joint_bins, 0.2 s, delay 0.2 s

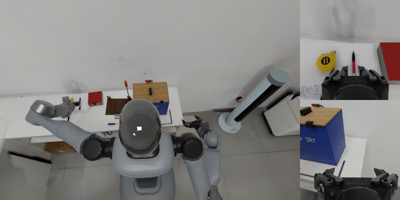R joints -121 73 71 134 20 -33 -38, 291 -334 199, 76 24 -60, 27 -96 -5, 102. L joints 146 29 -39 -72 -129 -9 6, 544 603 59, 64 9 -76, 14 -99 -1, 26. Camera -182 -24 1323, 49 -2 -87, -4 -100 0

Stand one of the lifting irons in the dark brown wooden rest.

128 128 128 128 128 128 128 255 95 119 145 111 128 136 120 69
